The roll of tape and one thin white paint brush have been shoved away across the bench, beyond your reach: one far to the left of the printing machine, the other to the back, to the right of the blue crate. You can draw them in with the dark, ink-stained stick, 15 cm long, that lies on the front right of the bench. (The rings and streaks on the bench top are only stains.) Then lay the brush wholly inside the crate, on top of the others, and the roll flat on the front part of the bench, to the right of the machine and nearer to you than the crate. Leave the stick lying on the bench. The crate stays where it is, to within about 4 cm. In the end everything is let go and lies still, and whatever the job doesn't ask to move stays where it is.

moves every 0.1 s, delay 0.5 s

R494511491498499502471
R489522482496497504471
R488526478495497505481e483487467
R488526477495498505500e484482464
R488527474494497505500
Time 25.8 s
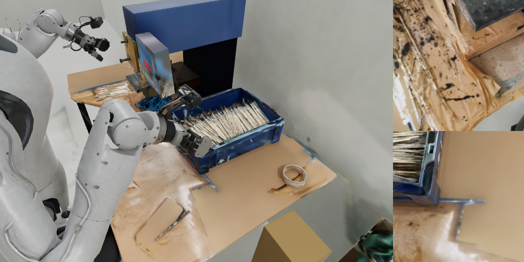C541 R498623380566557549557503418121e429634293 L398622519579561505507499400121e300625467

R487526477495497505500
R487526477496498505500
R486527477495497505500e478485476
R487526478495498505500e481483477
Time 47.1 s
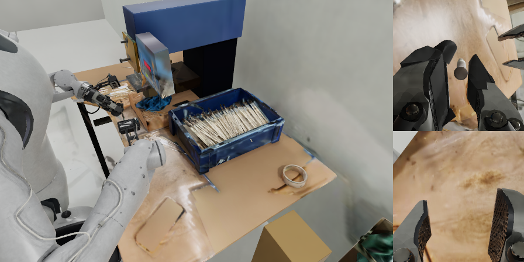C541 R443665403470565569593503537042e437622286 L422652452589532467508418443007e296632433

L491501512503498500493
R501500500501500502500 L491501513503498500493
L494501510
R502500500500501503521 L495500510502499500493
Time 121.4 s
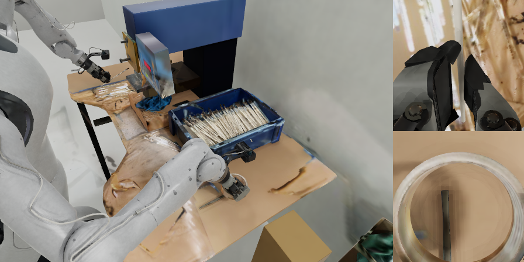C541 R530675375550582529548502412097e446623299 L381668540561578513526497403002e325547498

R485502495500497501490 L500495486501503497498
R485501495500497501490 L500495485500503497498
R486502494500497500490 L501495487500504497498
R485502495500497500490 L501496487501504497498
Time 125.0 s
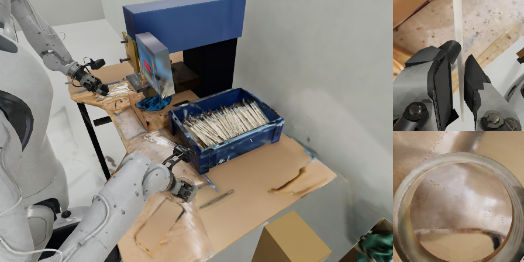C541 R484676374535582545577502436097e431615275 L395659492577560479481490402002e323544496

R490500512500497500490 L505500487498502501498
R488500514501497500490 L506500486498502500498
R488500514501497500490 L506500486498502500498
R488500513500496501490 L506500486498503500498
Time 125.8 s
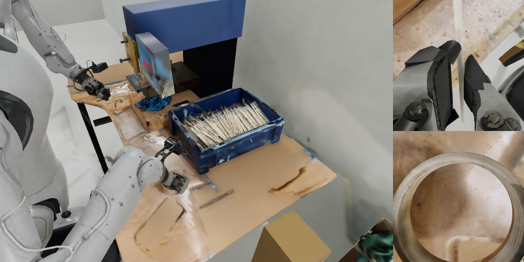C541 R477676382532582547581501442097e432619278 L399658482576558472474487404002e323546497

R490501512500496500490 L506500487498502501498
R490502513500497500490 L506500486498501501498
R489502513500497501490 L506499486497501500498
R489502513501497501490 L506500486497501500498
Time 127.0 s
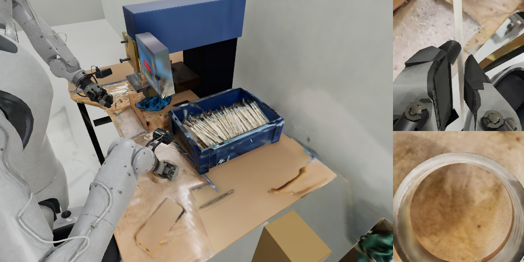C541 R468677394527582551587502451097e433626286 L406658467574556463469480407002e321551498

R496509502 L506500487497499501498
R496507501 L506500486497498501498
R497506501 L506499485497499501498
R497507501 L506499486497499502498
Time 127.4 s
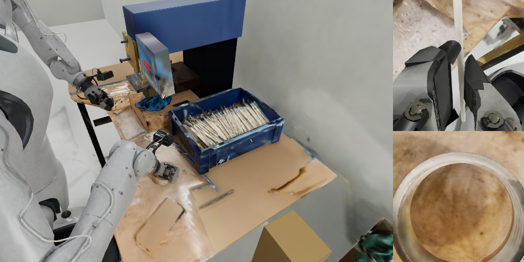C541 R468681395527582551587502451097e433627287 L408658461573556461469476408002e319555499

R497507501 L507499486496499501498
R497507500 L506499485496499501498
R496505500 L504500490
R496504500500499500524 L504499490498499501498
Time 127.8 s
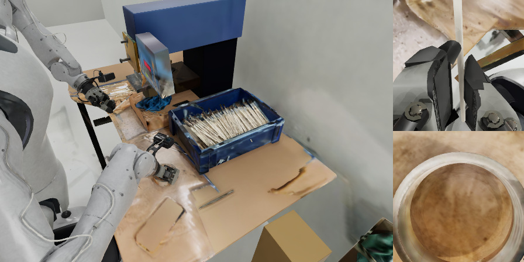C541 R467684395527582551587502451097e432628288 L411657456573555460471472409002e317560499

R497502501500499500524 L505500488497498501498
R497502500500499501521 L506499485496498501498
R497502500500499501505 L507499486496498501498
R498501500e496504501 L507499486496498501498
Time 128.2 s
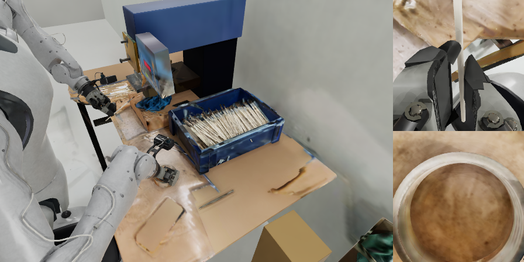C541 R467686395526582551587502452097e432628288 L413657450573554459473468409002e314566499

Re496504501 L507499486497498501498
R498502501 L507498487497498501498
R498502500 L507497490497499500498
R498501500 L505498491497499501498
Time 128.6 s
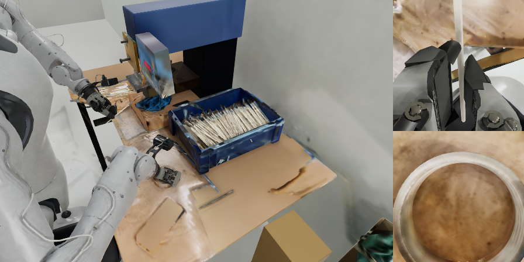C541 R467686395526582551588502453119e431629288 L415657446573554458476463410002e309574498

R498501500 L504499491
R498501500 L504499490498499501498
R498501500 L504499491498499501498
R497501500 L504499492498499500498
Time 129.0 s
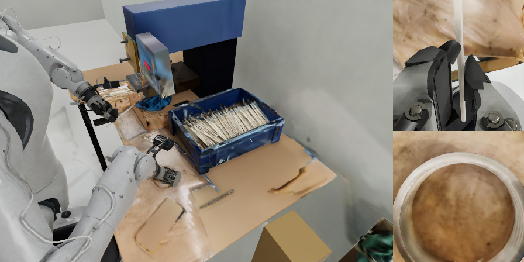C541 R467686395526582551588502453119e431629288 L417657440573554458478459411002e304585495

R497501500 L503499493
R498501500 L502500494498499501498
L502500495
L502500495
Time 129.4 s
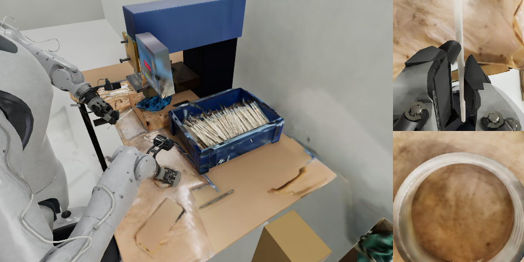C541 R467686395526582551588502453119e431629288 L419657437573554458480457412002e303591493

L502500495499500500498
L502500495498500501498
L502500496
L502500496
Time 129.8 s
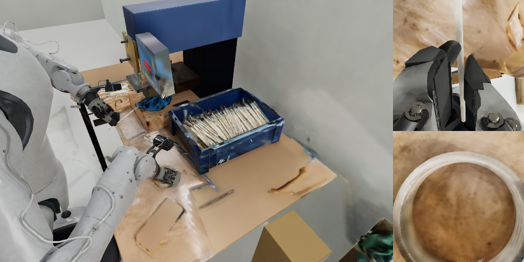C541 R467686395526582551588502453119e431629288 L420657435573553457482455413002e303596491

L502501496499499501498
L502500495
L501500495
L501500495499499500498
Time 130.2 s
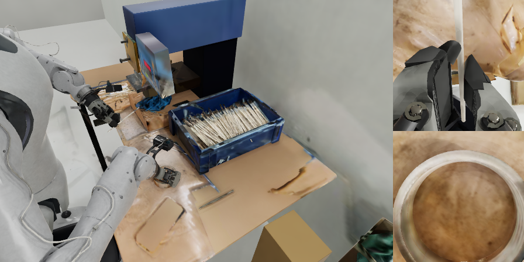C541 R467686395525582551588502453119e431629288 L421657433573553457482453413002e303599490

L501500495
L501500497
hold
hold
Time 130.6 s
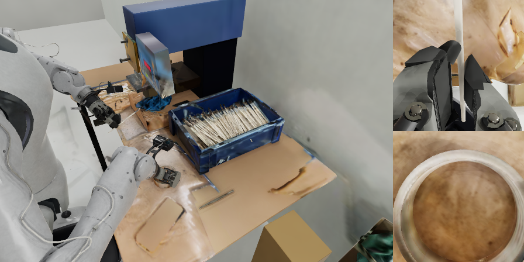C541 R467686395525582551588502453119e431629288 L422657431573553457484452414002e303602489

hold
hold
R500494500 L501501499498500501498
R500488501 L502500497497499502498
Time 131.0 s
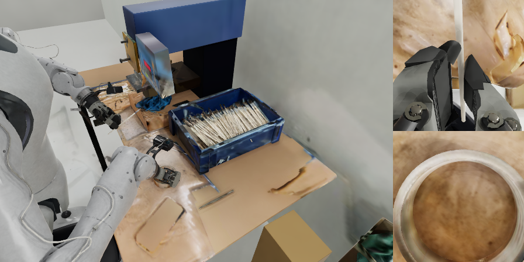C541 R467686395525582551588502453119e431629288 L423656430574552457484451414002e303604488

R501484500 L502500497497498502498
R503483500 L502499497497498502498
R503483499500501500500 L503499496496498502498
R503483499 L503499496497498501498
R503484500 L503499496497499501498
R503485500501501500500 L502500497497499502498
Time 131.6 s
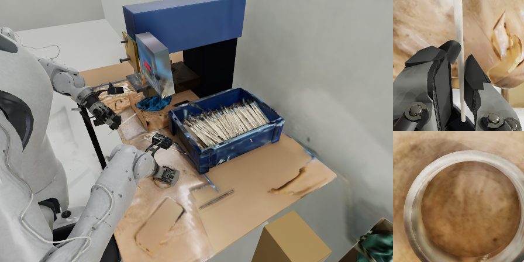C541 R465683396525582552588503453119e431629288 L423657429573553457487449415002e304605487

R500485502503502502500 L503500497496498502498
R499486502504503504500 L504500496495497502498
R497486503504503506500 L505500495495497503498
R497487503504503506500 L504500495495497503498
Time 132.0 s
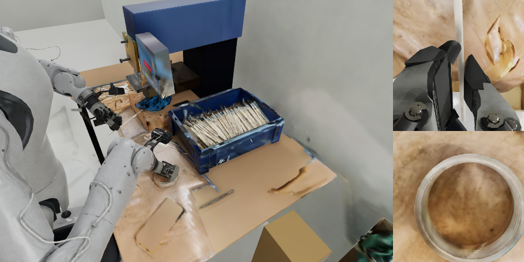C541 R465677396524582551588503453119e432628288 L424656428573552456490445417002e304608486

R497488504504502505500 L504499495496497502498
R495489505505503507500 L505500494495497503498
R494490507506504509500 L506499492493496504498
R493490508507505509500 L507499492492496504498
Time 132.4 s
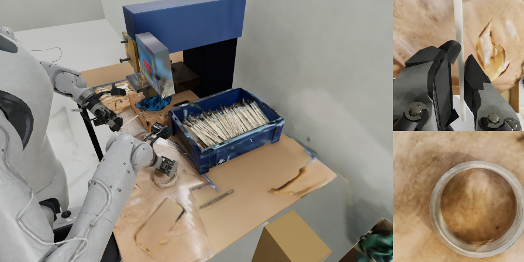C541 R464672397522581555587510451119e433628287 L425656426573552455494440420002e305610485

R496493505505503505500 L504499495495498502498
R495494504505503506460 L505500496495497503498
R494492506506504508460 L506500494493496504498
R493490508507504510460 L507499491492496504498
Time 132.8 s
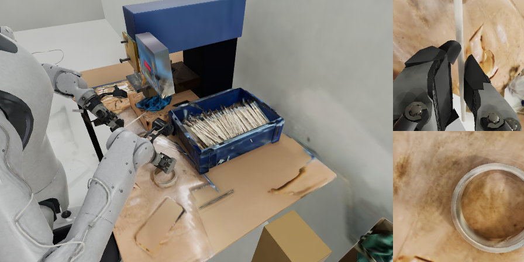C541 R462667400515578560582524449119e432628287 L427656424572552455501433425002e306615482

R496494505504503506460 L504500495495497503498
R497495504504503505465 L504499495495497502498e502511490
R494492506506504508479 L505500493494496504498
R492490508508504510493 L506500492492495504498
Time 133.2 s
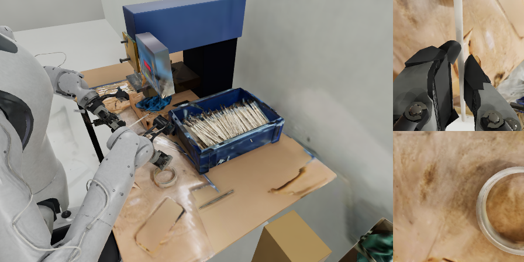C541 R460664402511575565578534447099e430630288 L429656421572551453506428431002e308619480

R496494505505503506500 L504499495495497502498
R496495504504503506500 L504500495495497503498
R494492507506504508500 L506500493493496504498
R492490508507504509500 L507499492492496504498
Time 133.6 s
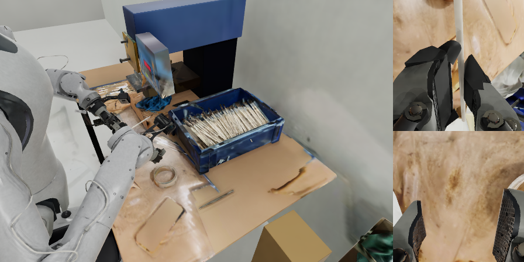C541 R457660405506570571570548447044e427632288 L431656418572551453515422439002e309624476

R495495505504503506500 L504500495496498502498
R496495505504503506500 L504500495496497502498
R494492507506504508500 L506500494494496504498
R492490508508504510500 L507499492492496504498
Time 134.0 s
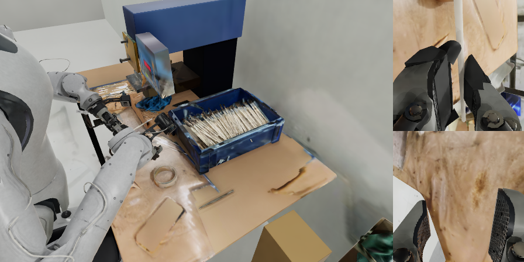C541 R455657407503565576563558448043e424634289 L433655416572550452520419445002e311627473

R495494504505502506500 L505499495495497502498
R496497506504503505500 L503500497497498502498
R496496510505503507500e488510510 L502501497497498502498
R493496511505503508500 L503500496496498502498
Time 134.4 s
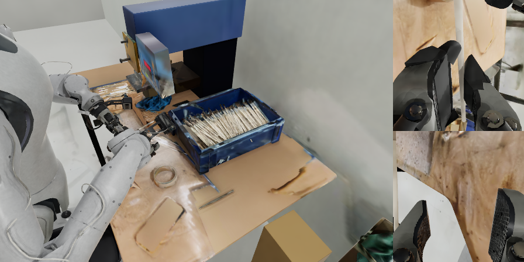C541 R452654410499558581553569451043e420637290 L435655413572550451527415454002e313631469

R495497510505503507500 L503500497496498502498
R497498507503502504500 L501501498498499502498
R499502506
R500504507
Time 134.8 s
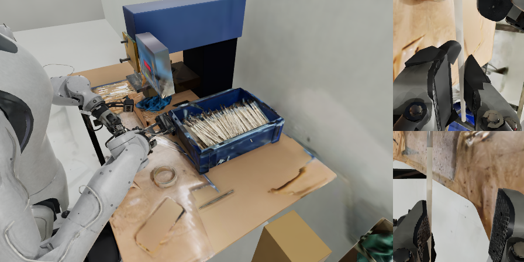C541 R450652413498552585546576454043e417639292 L437655411572549451531414459002e314634466

R500504508
R500503508500500501500
R500503507
R501503506
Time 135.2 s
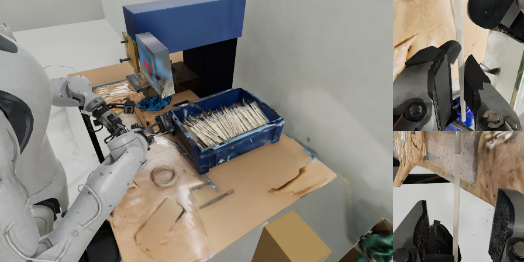C541 R448650417497547588538582457043e413642296 L438655410572549450533413463002e315635464

R501503506
R500502505
R500502505
R501502505501501501500
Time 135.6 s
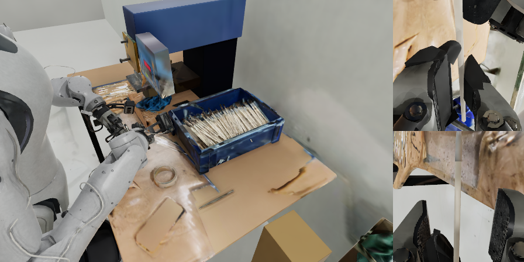C541 R447652419496547588538582457043e413643298 L438655410572549450533413463002e315635464

R501502505
R499503505
R499503505
R500502505
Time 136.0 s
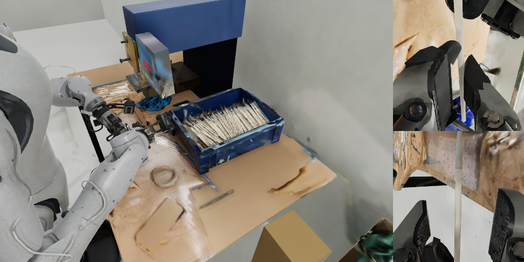C541 R447653421496547588538582458043e414644300 L438655410572549450534413463002e315635464

R501502505
R500502505
R500502504
R500501503
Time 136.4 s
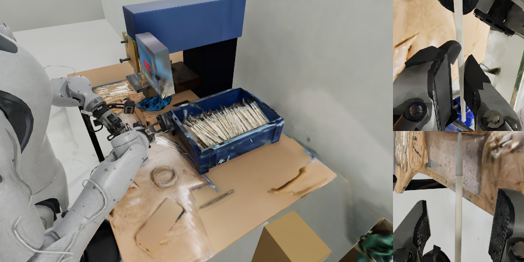C541 R447654423497546589536583458043e413644301 L438655410572549450534413463002e315635464

hold
hold
hold
hold
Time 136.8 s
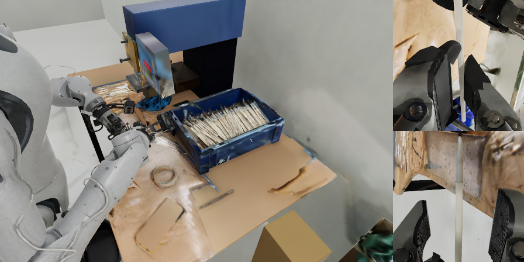C541 R447655425497546589536583458043e413645302 L438655410572549450534413463002e315635464

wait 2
R501500500500500500460
R501500500500500500460
R500500500500500500470
R500500500500500500490
hold
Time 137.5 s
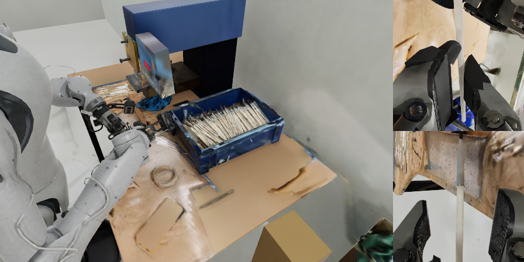C541 R447655425497546589536583458043e414645303 L438655410572549450534413463002e315635464

hold
hold
L501500500500500499540
L501500500500500499540
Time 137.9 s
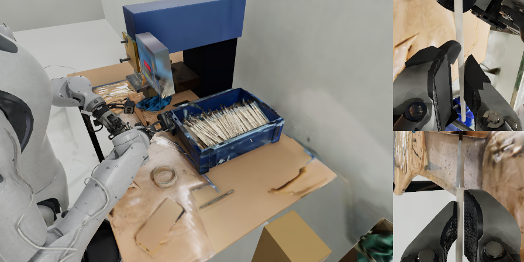C541 R447655425497546589536583458003e414645303 L438655410572549450534413463002e315635464

L500500500500500500531
L499500500500500500511
hold
hold
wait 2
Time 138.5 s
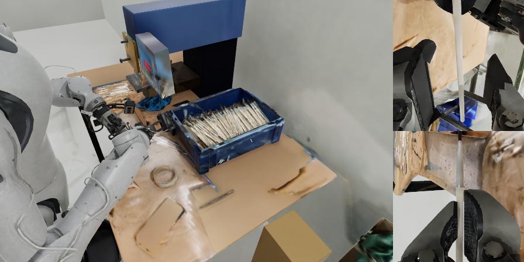C541 R447655425497546589536583458003e414645303 L438655410572548450533413463035e315635464

R504496502 L498499503
R509493504 L496498507
R511490506 L495499509
R511490507 L494499509
R512490507 L494499509
R512490506 L494499509
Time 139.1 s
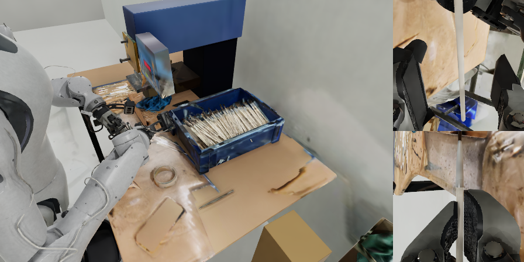C541 R448655425497547588536583458003e414645304 L438655411572548450533413464041e314634464

R511491506 L494499509
R512492507 L495499507
R512493507 L496499506
R513493507 L496499505
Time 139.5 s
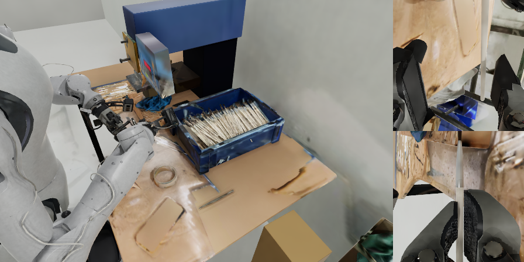C541 R452651428497547588537583458003e418645307 L436654414572548450533413464041e312633466

R512494507 L496500505
R512494508 L496500505
R511494507 L497499505
R512495506500499499497 L498499503
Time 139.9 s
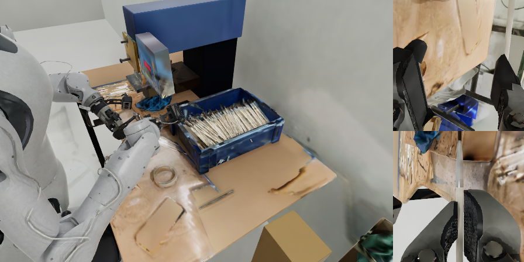C541 R456649430497547588537583458003e422644310 L434654417572548451533413463041e310631467

R513497505500498497497
R514497505499498496497
R514497505499499497497
R514496505499498497497
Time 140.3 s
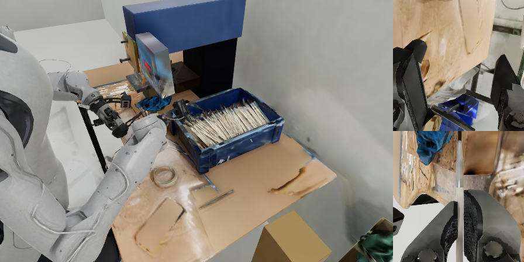C541 R461647432497547588537583458003e425643313 L433654419572548451533413463041e308629468

R514497505499498496497
R514497505499499496497
R508498503
R508498502500498496497
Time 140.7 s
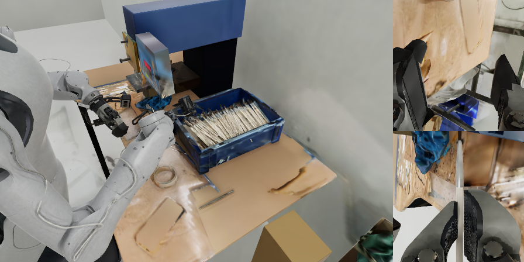C541 R467646434497547588540581458003e430642316 L432654420572548451533413463041e308629468

R511499501499497494497
R515500500498497493497
R516500500498497493497
R515500500498497493497
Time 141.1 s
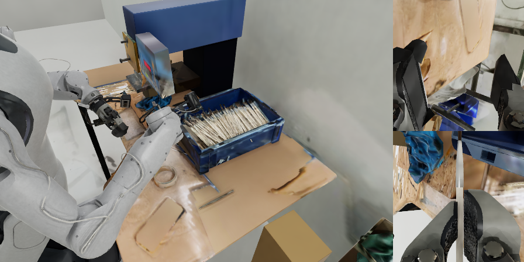C541 R472645435498549587545578457003e434639318 L432654420572548450533413463041e307629468

R515500501498497493497
R516500501498497493497
R516500501497496493497
R516500501497496492497
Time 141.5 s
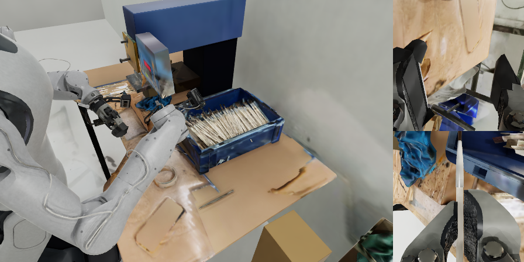C541 R478645436499550586554573458003e438637320 L432654420572548450533413463041e307629468

R513499501498498493497
R512500501498497494497
R513500503497495492497
R516500504497494491497
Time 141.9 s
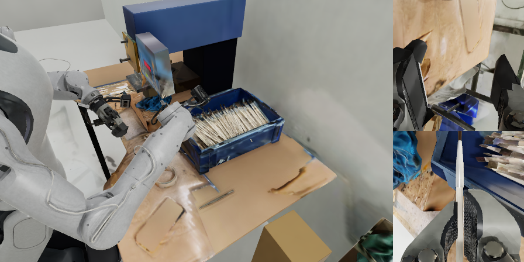C541 R483645437500553585563566459003e442634321 L432654420572548450533413463041e307629468

R512499504498495493497
R511499505497495493497
R511499507496493491497
R512498508496493491497
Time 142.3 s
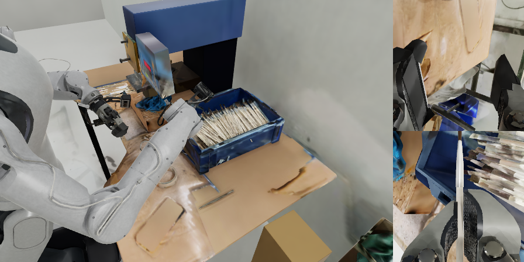C541 R489645437501556583572558460003e445631323 L432654420572548450533413463041e307629468

R512499509496493491497
R511499510495492490497
R509499509496492491497
R509498509496492491497
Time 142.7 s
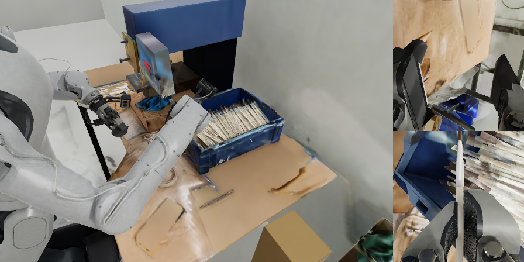C541 R493646438501559581580549464003e449627326 L432654420572548450533413463041e307629468

R511499510495492490497
R509498510496493492497
R508498510496492492497
R510500510495491491497
